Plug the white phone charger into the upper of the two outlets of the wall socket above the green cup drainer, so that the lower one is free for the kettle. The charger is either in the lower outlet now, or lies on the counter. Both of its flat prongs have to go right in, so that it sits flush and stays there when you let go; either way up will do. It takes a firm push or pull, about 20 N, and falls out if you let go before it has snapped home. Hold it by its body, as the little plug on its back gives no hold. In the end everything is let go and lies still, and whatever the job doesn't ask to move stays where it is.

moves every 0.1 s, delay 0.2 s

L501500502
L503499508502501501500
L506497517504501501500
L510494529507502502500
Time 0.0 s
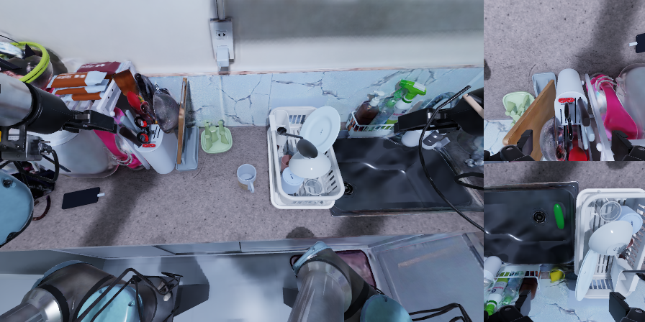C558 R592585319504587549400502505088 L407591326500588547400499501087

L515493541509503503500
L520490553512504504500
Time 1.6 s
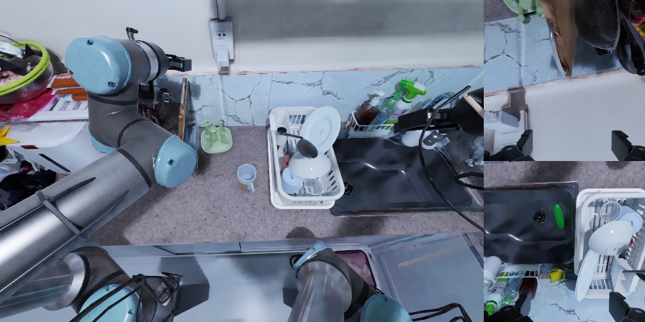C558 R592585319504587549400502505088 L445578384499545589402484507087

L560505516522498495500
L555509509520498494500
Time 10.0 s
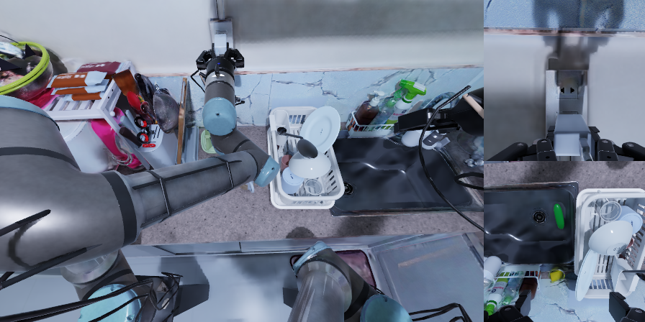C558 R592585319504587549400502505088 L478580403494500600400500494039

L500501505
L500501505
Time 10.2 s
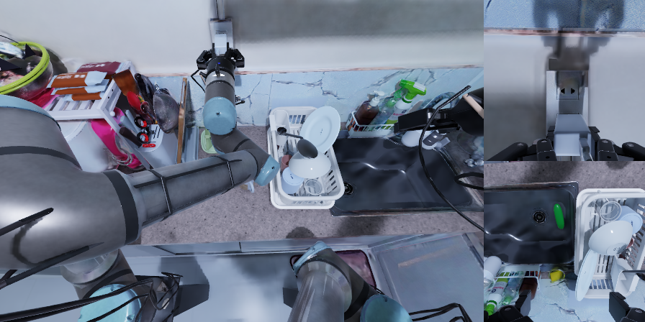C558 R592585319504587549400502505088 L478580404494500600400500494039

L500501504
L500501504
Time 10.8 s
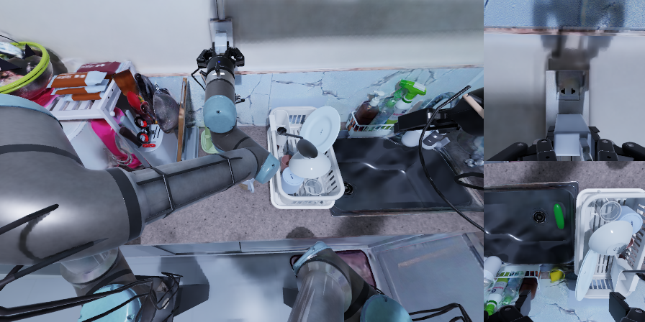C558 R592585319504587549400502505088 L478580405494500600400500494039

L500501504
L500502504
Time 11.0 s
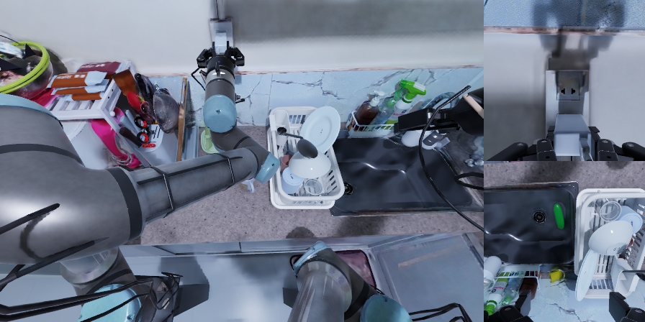C558 R592585319504587549400502505088 L478580405494500600400500494039

L500502504
L500502504
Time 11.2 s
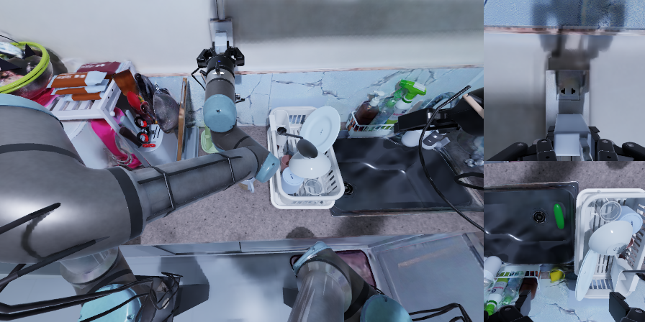C558 R592585319504587549400502505088 L478580406494500600400500494039

L500502503
L500502503
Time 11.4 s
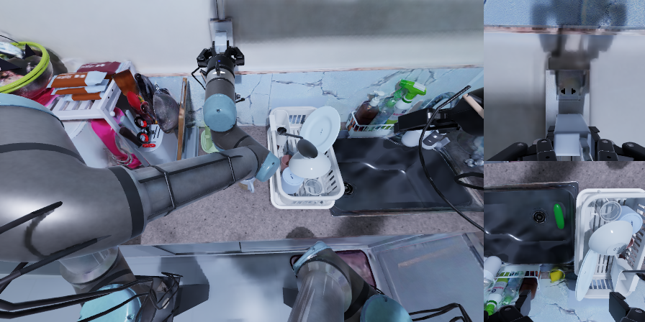C558 R592585319504587549400502505088 L478580406494500600400500494039

L500502502
L500502503
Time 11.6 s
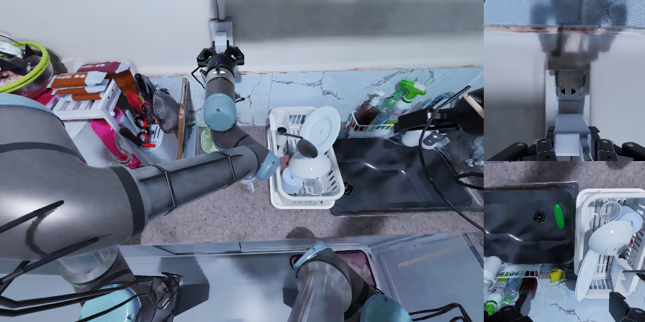C558 R592585319504587549400502505088 L478580407495500600400500495039

L500502502
L500501502
L500500500
hold
L500500499
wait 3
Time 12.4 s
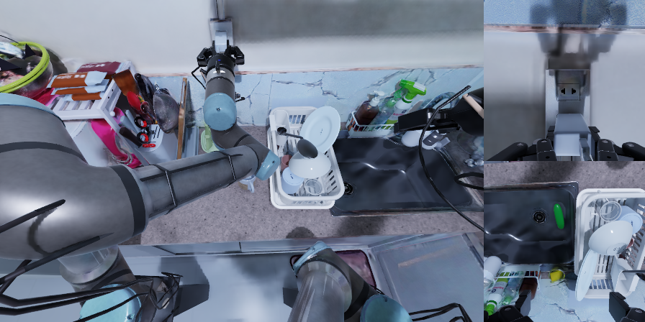C558 R592585319504587549400502505088 L478580407494500600400500494039

hold
L500501499500500500520
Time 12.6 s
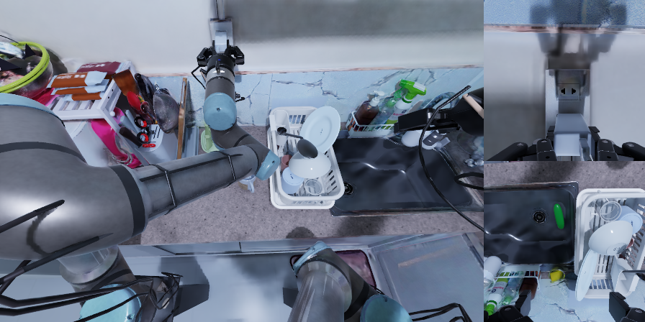C558 R592585319504587549400502505088 L478580407494500600400500494039

L500501499500500500520
L500501499500500500520
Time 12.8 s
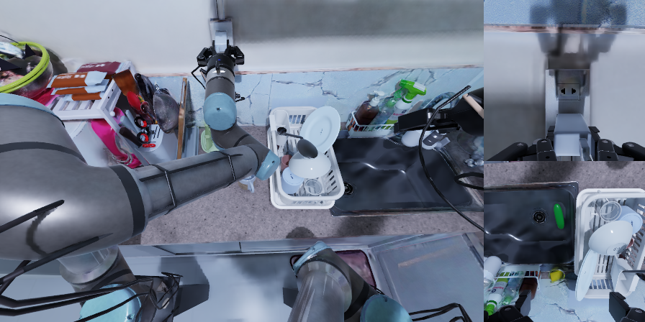C558 R592585319504587549400502505088 L478580407494500600400500494039

L500501499500500500520
L500501499500500500520
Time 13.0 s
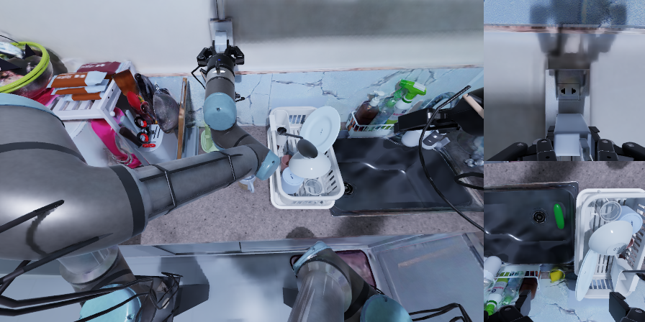C558 R592585319504587549400502505088 L478580407494500600400500494039

hold
hold
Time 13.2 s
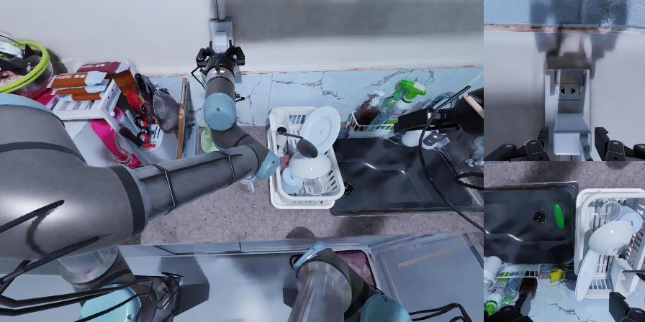C558 R592585319504587549400502505088 L478580407494500600400500494057

hold
hold
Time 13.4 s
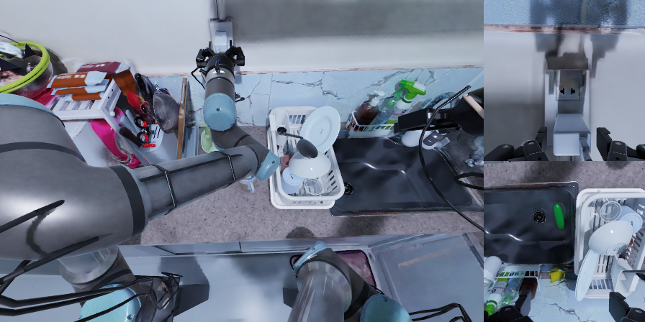C558 R592585319504587549400502505088 L478580407494500600400500494059

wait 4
L501491487500500500506
L501483474500500500506
L501475461500500500515
L501470453500500500515
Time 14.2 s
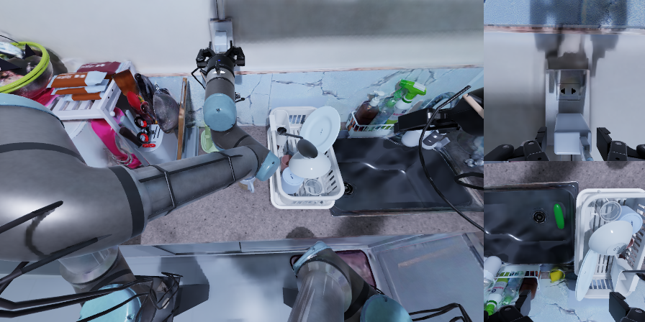C558 R592585319504587549400502505088 L478580406494500600400500494059

L501468448500500500511
L502467446500500500509
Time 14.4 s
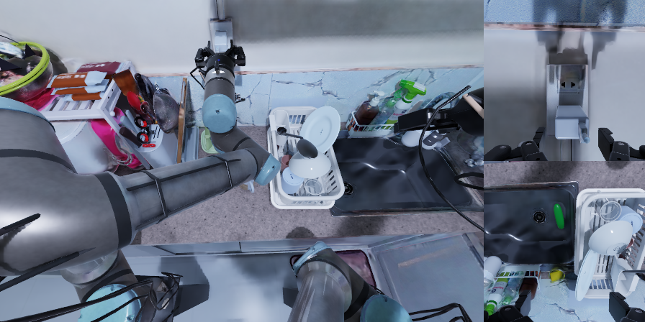C558 R592585319504587549400502505088 L479577401494500600400500494064

L501475459
L501483472
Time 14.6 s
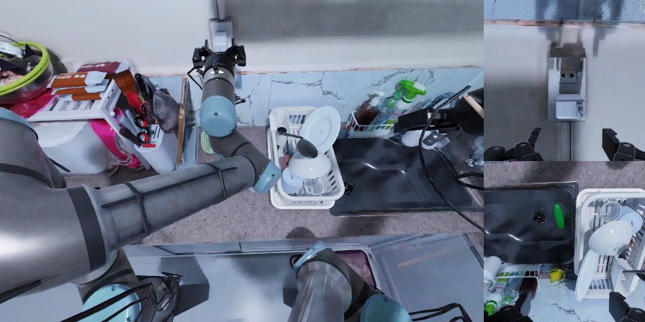C558 R592585319504587549400502505088 L479573395495500600400500495072

L500490484
L500495492
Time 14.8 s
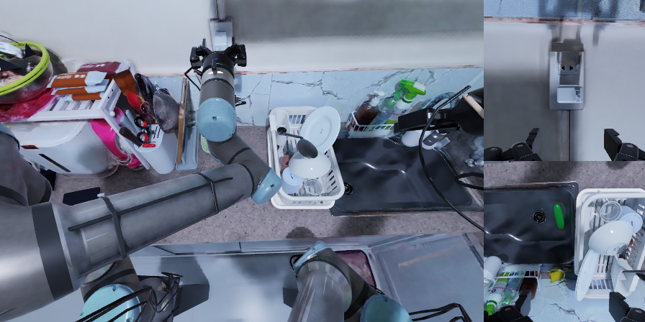C558 R592585319504587549400502505088 L479569390495500600400500495074

L500498496
hold
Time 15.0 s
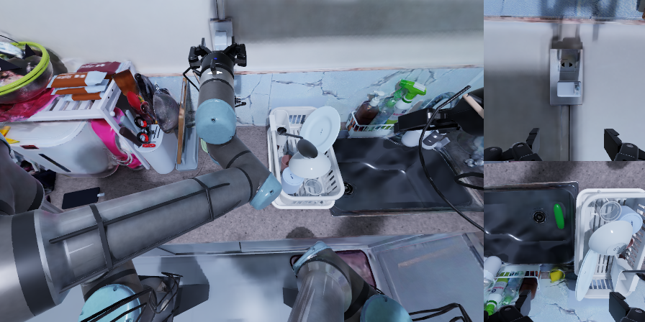C558 R592585319504587549400502505088 L479568387495500600400500495074

hold
hold
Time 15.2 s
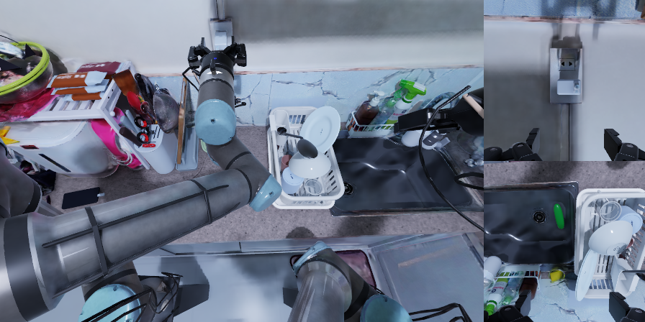C558 R592585319504587549400502505088 L479567387495500600400500495074

L500501502
L500501502
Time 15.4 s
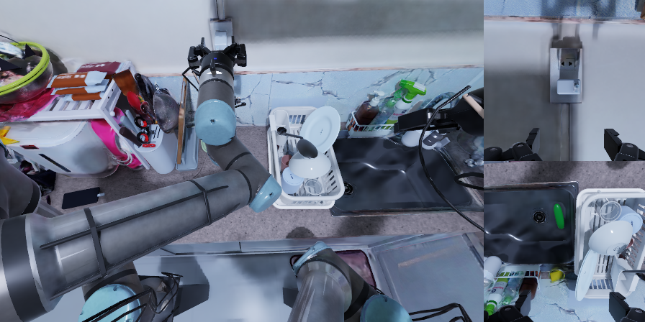C558 R592585319504587549400502505088 L479567386495500600400500495074

L500501502
hold
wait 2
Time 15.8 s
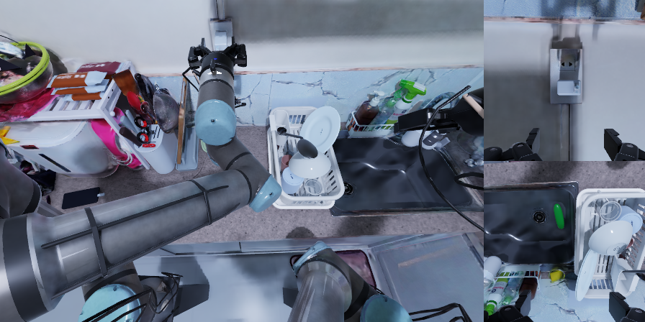C558 R592585319504587549400502505088 L479568386495500600400500495074

hold
hold
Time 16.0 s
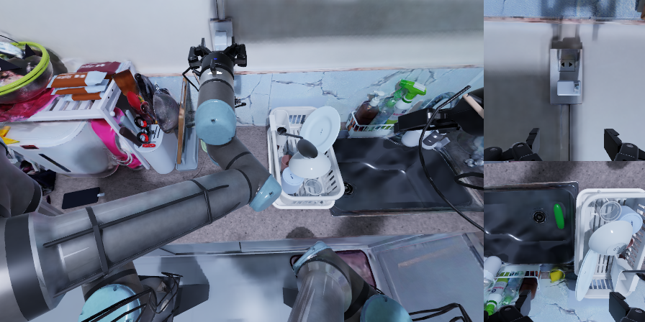C558 R592585319504587549400502505088 L479568387495500600400500495074

hold
hold
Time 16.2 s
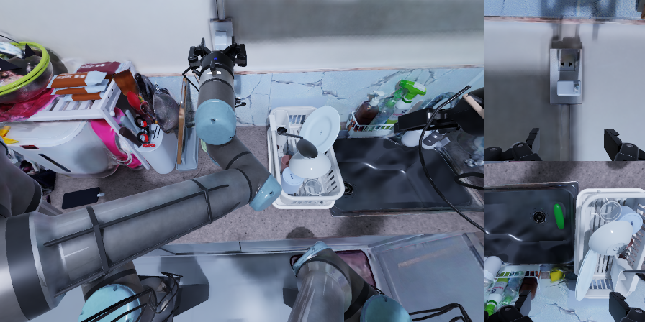C558 R592585319504587549400502505088 L479568387495500600400500495074

hold
hold
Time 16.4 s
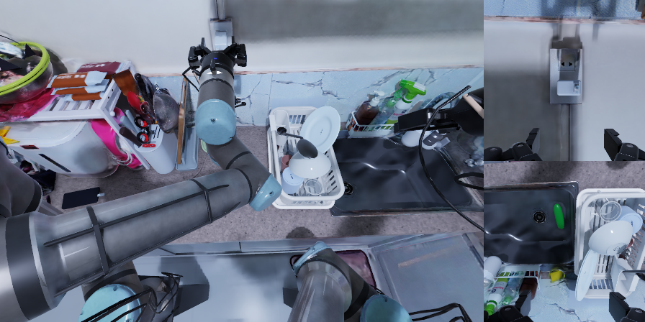C558 R592585319504587549400502505088 L479568387495500600400500495074

hold
hold
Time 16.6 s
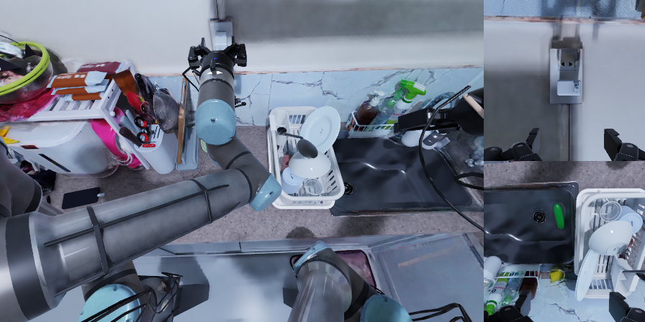C558 R592585319504587549400502505088 L479568387495500600400500495074

hold
hold
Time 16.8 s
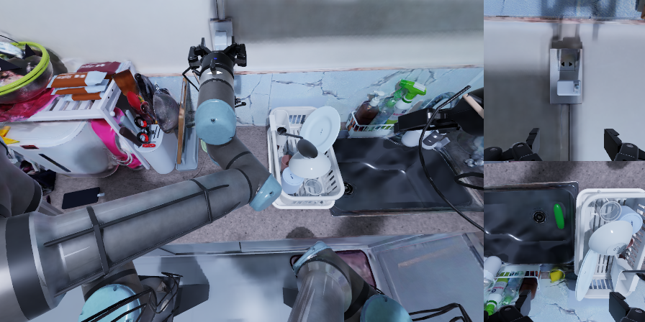C558 R592585319504587549400502505088 L479568387494500600400500494074

hold
hold
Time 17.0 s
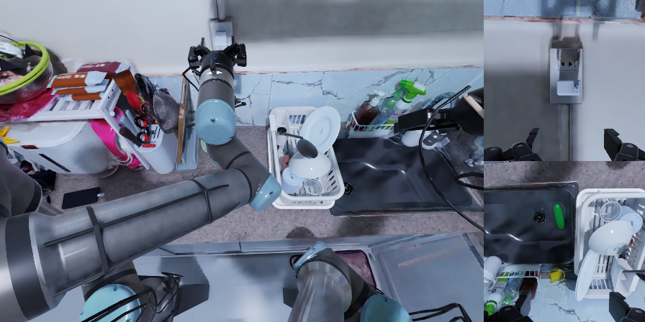C558 R592585319504587549400502505087 L479568387494500600400500494074

done
